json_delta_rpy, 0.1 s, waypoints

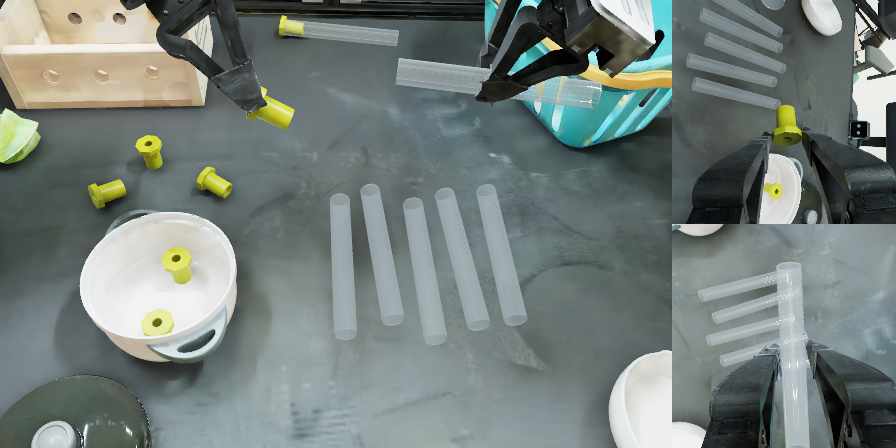R 73 -115 170, 8 50 -86, 99 -16 -1, 18. L 52 57 166, -40 -64 -65, -76 -16 63, 23. Camera -266 1 426, 62 -2 -78, 0 -100 2

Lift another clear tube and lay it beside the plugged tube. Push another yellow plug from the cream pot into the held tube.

{"right": {"position": {"x": 2.8, "y": 16.9, "z": 17.5}, "rotation": {"roll": -0.7, "pitch": -0.5, "yaw": 10.3}, "grip": 0.00}, "left": {"position": {"x": 16.6, "y": -25.7, "z": 21.0}, "rotation": {"roll": -8.8, "pitch": 2.4, "yaw": 8.3}, "grip": 0.00}}
